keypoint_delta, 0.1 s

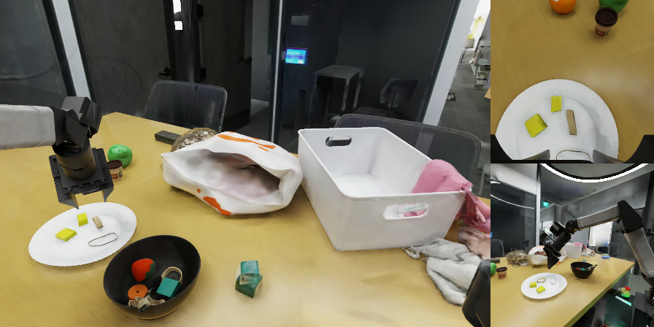R -342 380 535, -32 78 55, 86 -1 51, 52. Camera 483, 1 46 89, 100 -1 0

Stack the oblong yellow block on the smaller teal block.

R461507524511517476502520474
